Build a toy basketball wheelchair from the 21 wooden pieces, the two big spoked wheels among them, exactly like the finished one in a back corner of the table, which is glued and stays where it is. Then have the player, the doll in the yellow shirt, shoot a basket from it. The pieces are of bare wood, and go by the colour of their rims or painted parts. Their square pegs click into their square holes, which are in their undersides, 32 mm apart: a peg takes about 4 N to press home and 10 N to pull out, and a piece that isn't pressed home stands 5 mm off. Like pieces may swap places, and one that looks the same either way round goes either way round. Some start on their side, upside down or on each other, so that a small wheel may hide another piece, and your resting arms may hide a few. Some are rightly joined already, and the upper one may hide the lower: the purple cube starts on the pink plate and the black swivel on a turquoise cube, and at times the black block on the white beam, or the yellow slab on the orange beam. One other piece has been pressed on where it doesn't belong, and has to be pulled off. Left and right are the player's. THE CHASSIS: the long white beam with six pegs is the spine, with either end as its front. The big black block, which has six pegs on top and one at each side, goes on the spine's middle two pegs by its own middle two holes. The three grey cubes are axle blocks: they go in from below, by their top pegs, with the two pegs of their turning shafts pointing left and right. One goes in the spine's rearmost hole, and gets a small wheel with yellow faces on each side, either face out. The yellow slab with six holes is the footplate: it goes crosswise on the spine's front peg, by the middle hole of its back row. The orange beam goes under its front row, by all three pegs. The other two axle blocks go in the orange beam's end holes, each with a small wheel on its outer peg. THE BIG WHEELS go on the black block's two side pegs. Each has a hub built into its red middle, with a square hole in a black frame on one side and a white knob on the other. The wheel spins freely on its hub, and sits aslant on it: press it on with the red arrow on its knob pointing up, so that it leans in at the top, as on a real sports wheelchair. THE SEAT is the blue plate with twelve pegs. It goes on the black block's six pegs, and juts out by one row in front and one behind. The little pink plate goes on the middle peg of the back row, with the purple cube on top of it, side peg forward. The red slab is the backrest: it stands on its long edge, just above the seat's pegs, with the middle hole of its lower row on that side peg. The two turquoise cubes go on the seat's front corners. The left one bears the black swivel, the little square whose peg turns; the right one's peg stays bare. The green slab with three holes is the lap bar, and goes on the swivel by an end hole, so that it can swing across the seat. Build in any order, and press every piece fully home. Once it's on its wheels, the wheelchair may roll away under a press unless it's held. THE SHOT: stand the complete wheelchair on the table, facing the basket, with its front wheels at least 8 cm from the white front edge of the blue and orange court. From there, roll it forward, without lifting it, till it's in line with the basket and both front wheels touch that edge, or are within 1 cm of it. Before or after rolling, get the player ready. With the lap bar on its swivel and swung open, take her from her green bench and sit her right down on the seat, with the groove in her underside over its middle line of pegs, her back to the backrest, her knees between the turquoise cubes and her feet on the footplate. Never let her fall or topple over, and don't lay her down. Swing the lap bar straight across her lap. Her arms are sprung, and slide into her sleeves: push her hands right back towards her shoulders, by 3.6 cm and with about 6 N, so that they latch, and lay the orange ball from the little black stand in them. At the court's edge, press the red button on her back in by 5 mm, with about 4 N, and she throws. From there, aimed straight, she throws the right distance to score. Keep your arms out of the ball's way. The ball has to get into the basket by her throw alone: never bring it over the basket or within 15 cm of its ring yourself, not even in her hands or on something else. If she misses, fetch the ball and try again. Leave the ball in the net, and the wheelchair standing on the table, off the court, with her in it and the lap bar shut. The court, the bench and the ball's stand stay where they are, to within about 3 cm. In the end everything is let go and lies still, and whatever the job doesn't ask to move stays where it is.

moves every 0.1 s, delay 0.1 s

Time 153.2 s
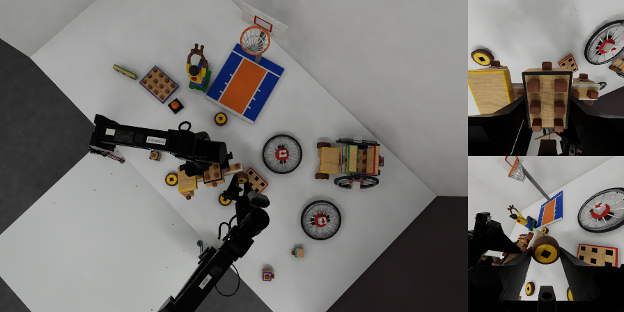C584 R506769262490544589569568475051 L485767265525593472596481520063

R498510498497500501490 L503488470489509495490
R498510498497500501490 L503487470489509495490
R498510499497500501490 L503487470489509495490
R498510499497500502490 L503488471489509495490
R498510499497500502490 L503488471489509495490
R498508497497500501490 L502492477491508496490
R499507496 L502495482493507497490
R499506495 L502497486494506497490
R499505496 L502499490495504498490
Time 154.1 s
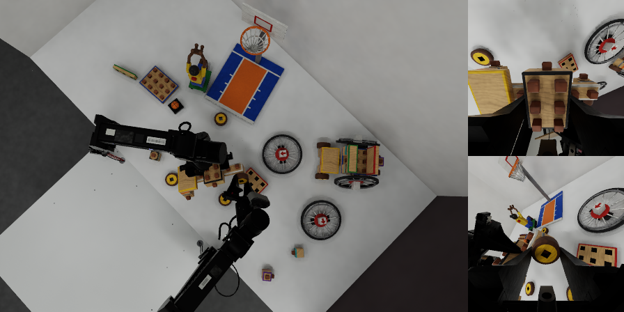C584 R506769261490544589569568474051 L485767265525592471596480520063

R499504497 L501500493497503499490
R498503497499499500490 L501500497498502500490
R499502497 L500502500
R499502497 L500504502500501501490
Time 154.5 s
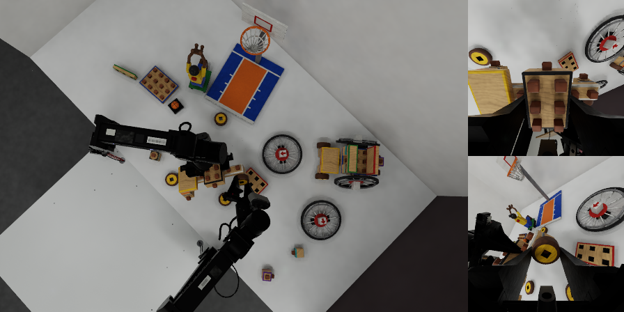C584 R506769260491545589569567473051 L485767264525592470596480519063

R499502497 L499505505501500502490
R499502498 L499505505
R499502498 L499505505
R499502499 L499505505
